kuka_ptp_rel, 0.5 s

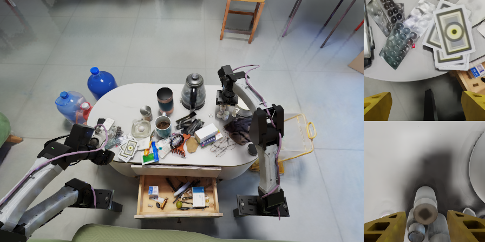R joints 18 135 120 -66 4 22, 479 -236 70, 19 -2 -98, -7 -100 1, 38. L joints -19 47 38 -56 3 5, 178 310 114, 37 -18 -91, -42 -91 0, 66. Camera -106 -44 901, 50 3 -87, 4 -100 -1

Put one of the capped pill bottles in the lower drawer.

R: PTP_REL {A1 -0.05, A2 0.22, A3 -2.15, A4 2.48, A5 -0.01, A6 -0.05}
R: GRIP(36.7)
L: GRIP(65.8)
